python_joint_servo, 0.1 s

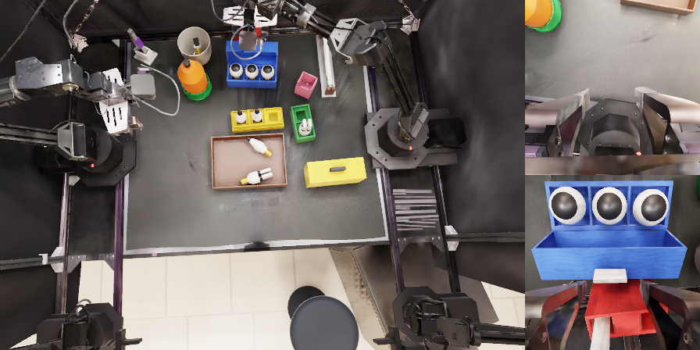R joints -34 43 -45 -2 91 -119, 322 -19 134, 2 1 -100, 9 100 1, 53. L joints 7 -39 32 2 87 -5, 33 282 253, 3 -15 -99, -99 -15 0, 47. Camera -287 -21 1020, 19 -1 -98, -6 -100 0
right.servo_j([-0.599, 0.751, -0.792, -0.030, 1.591, -2.069])
right.gripper.move(0.053)
left.servo_j([0.115, -0.683, 0.566, 0.033, 1.511, -0.082])
left.gripper.move(0.047)

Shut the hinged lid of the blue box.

right.servo_j([-0.598, 0.762, -0.760, -0.033, 1.574, -2.069])
right.gripper.move(0.052)
left.gripper.move(0.046)
